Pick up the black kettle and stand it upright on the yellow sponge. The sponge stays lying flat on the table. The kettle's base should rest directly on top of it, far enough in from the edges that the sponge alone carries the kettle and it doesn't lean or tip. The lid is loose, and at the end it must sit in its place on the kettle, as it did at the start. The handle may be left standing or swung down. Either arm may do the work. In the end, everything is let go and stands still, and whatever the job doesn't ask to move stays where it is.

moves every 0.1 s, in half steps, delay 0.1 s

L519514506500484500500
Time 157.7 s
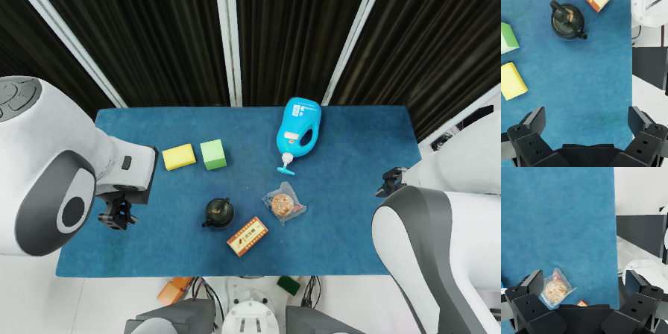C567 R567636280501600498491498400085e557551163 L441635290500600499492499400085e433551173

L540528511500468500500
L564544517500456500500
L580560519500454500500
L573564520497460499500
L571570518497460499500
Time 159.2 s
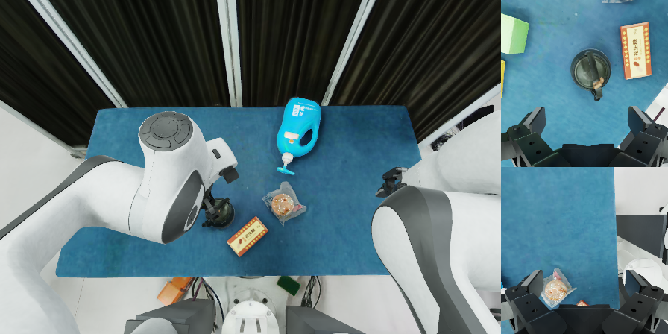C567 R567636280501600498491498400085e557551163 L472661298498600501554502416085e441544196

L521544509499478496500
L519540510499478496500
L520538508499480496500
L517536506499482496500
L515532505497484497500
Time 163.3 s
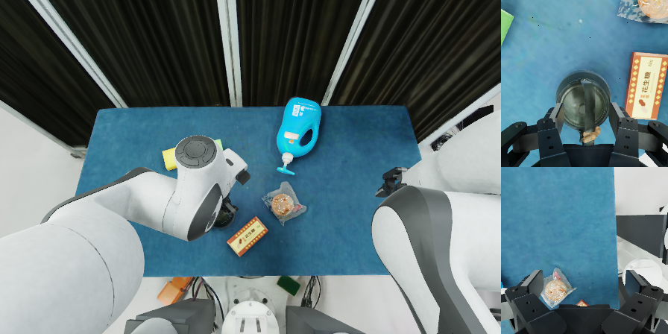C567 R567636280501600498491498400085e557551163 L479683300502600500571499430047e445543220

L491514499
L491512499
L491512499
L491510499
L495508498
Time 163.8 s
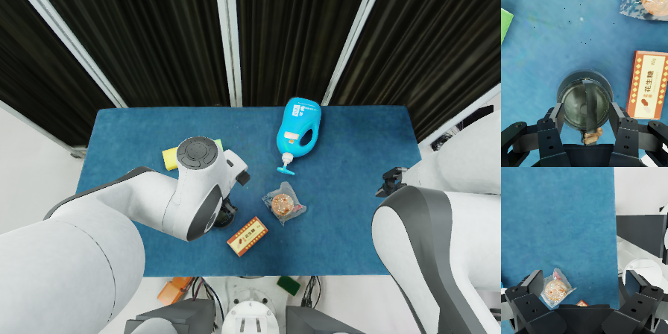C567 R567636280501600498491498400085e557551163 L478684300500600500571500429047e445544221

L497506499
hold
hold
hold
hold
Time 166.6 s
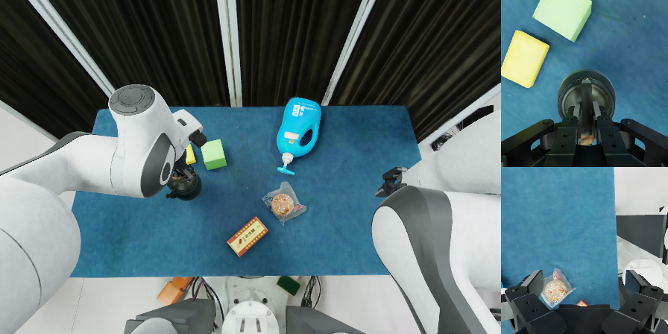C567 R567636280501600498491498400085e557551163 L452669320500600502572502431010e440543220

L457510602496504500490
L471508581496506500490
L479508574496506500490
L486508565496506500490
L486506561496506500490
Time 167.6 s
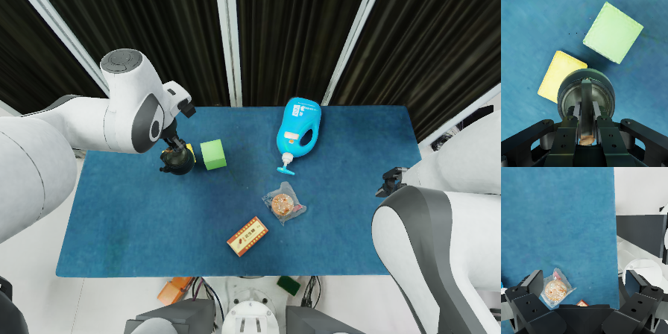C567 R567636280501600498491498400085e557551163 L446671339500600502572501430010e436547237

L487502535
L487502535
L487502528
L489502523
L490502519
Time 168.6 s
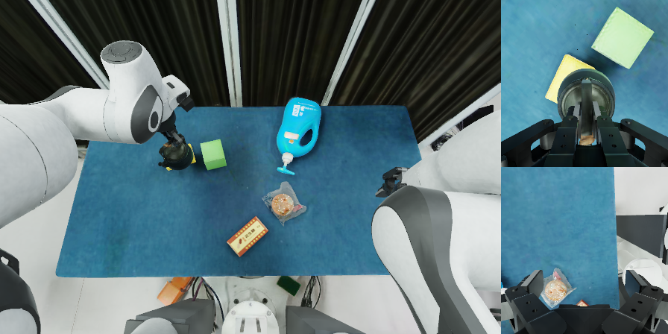C567 R567636280501600498491498400085e557551163 L444671343500600501572501430010e435549241

L500502506
L503502501
L504500499
L505498496
L503498497
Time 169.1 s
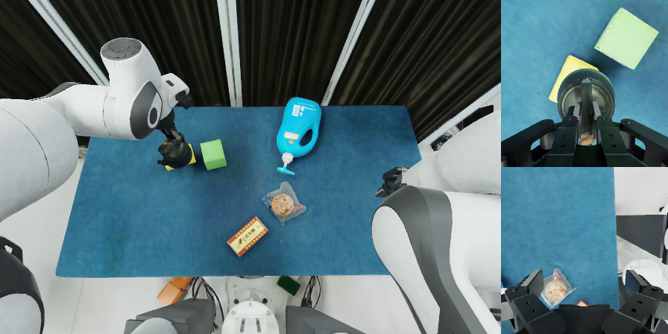C567 R567636280501600498491498400085e557551163 L444671345500600500571500429010e435550242

L503498497
L501498497
L499498496
L499496496
L499496496
L499496496
L499496498
L501496497
L493512509
L486524520
L483534528
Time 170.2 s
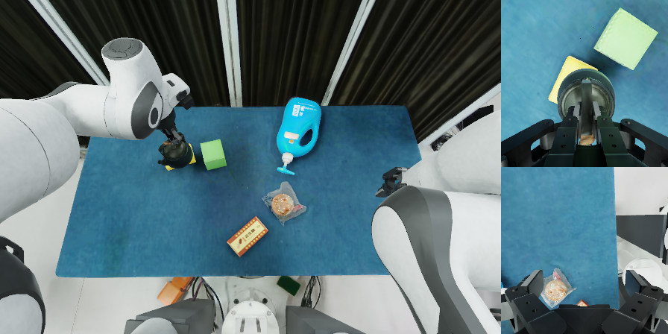C567 R567636280501600498491498400085e557551163 L444671345500600500571500429010e435550243

L483542534
L487544539
L492540537
L495536534
L498534529
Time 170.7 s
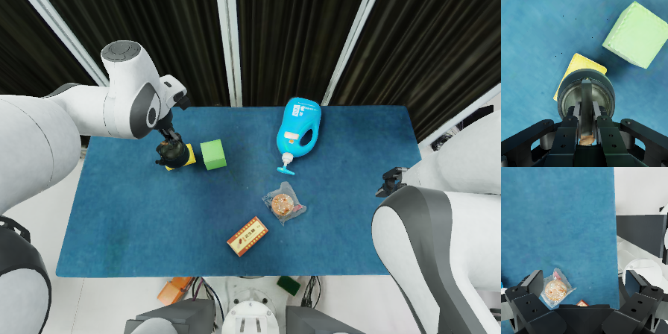C567 R567636280501600498491498400085e557551163 L440676347499600499571500430010e434552246

L498532524
L499532522
L499534522
L501528521
L501524519
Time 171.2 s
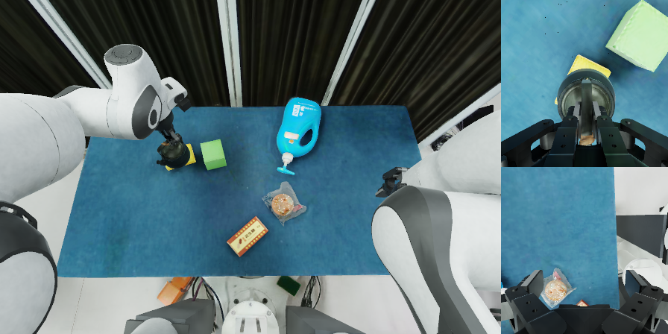C567 R567636280501600498491498400085e557551163 L440679348499600499571500430010e433553249

L501518519
L501516519
L501514519
L501514519
L502514516
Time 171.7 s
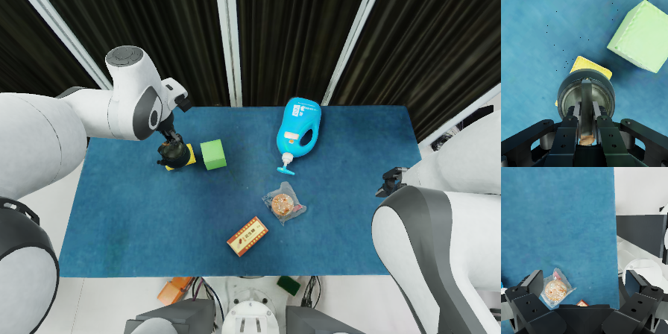C567 R567636280501600498491498400085e557551163 L440680349499600500571500430010e433553250

L502512512
L500508506
L501504502
hold
hold
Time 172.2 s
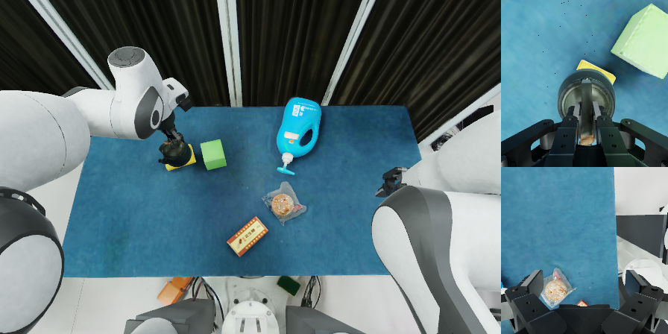C567 R567636280501600498491498400085e557551163 L440682351500600500571500429010e433555252

hold
L501498497500500500540
L501496497500500500540
L501496497500500500540
L500496496500500500540
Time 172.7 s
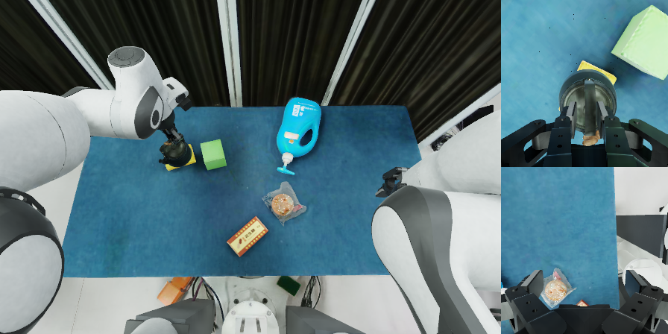C567 R567636280501600498491498400085e557551163 L440682351500600501571501429028e433555252

L500462494498500501540
L500428494498500501539
L499382492498500501526
L501348487497500499513
L504376482
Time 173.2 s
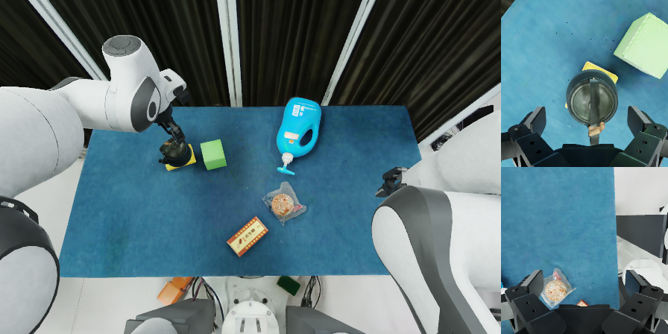C567 R567636280501600498491498400085e557551163 L439673353498600502570502429084e433553249

L509420478
L514470475495500493500
L517502477493498492500
L518514478493498492500
L513512484493498494500
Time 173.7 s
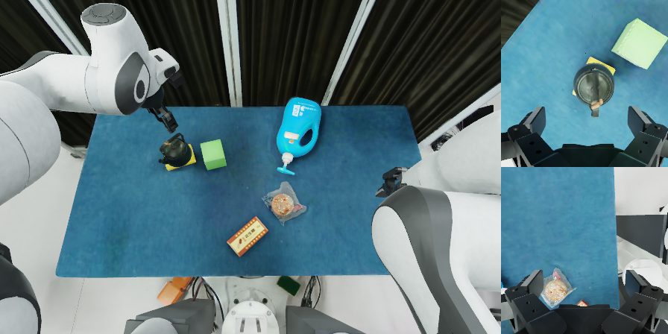C567 R567636280501600498491498400085e557551163 L439659352497600502570503429084e434549241

L510506492
L506500498
L503496501
L499496503
L499496503
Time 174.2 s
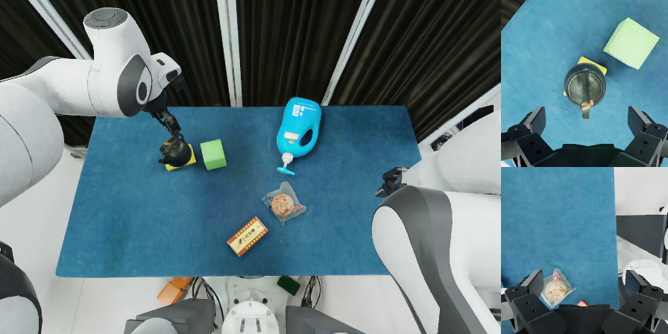C567 R567636280501600498491498400085e557551163 L441661350500600500571500429084e434549242

L497496503
L497496503
L497496503
L496496501
L498496501
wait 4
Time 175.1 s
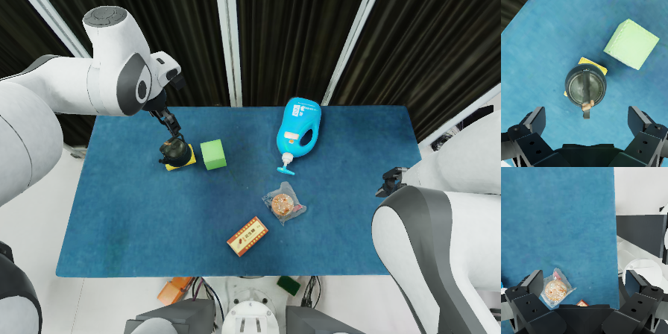C567 R567636280501600498491498400085e557551163 L441660351500600500571500429084e434549242

hold
hold
hold
hold
hold
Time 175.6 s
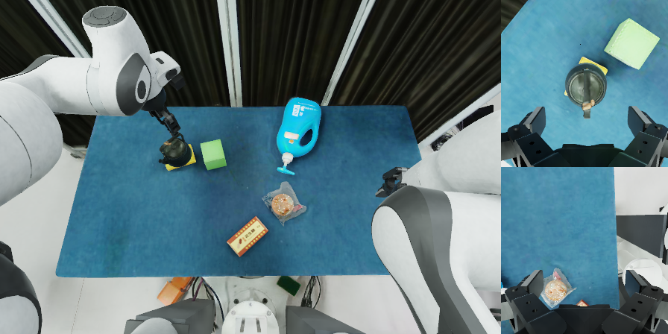C567 R567636280501600498491498400085e557551163 L440660351500600500571500429084e434549242

hold
hold
hold
hold
hold
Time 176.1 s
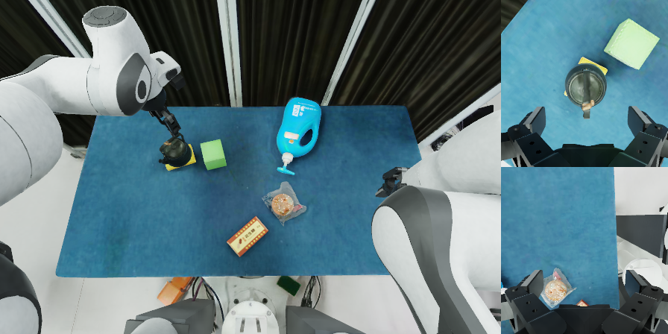C567 R567636280501600498491498400085e557551163 L440660351500600500571500429084e434549242

done
